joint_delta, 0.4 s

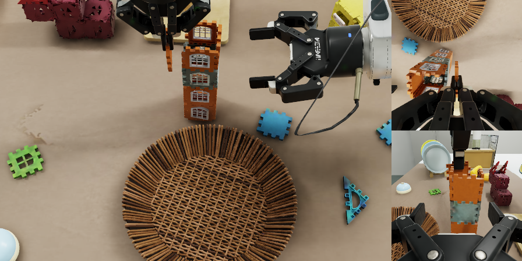R joints -10 14 18 -124 87 107 -138, 529 -58 170, 1 98 -18, 100 -1 1, 87. L joints -15 12 -20 -98 4 110 142, 534 64 201, 1 -3 -100, -7 100 -3, 6. Camera -7 2 867, 50 2 -86, 4 -100 0

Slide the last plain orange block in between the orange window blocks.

R523533512530525540503501 L501542491551512481555494
